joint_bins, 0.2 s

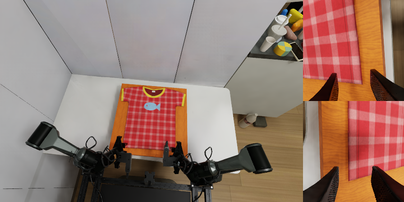R joints 102 64 -18 -50 50 41, 89 -129 144, 49 29 -82, 85 1 52, 39. L joints -106 63 -21 45 54 -39, 85 131 146, 50 -29 -82, -86 -1 -52, 39. Camera -104 -17 1090, 47 3 -88, 10 -99 2

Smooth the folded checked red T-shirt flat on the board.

128 128 128 128 128 128 102 128 128 128 128 128 128 101
